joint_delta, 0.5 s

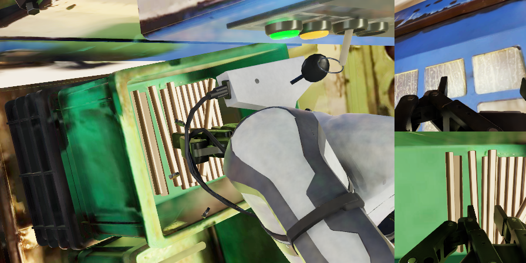R joints -52 16 24 -124 -2 145 122, 533 -472 151, 15 4 -99, 49 -87 4, 29. L joints 1 -63 9 -161 5 127 4, 352 264 409, 49 -2 -87, 0 100 -3, 88. Camera 292 91 817, 28 -63 -73, 16 -71 68

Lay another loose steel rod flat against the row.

R489535502531508501467501 L500500500500500500500501
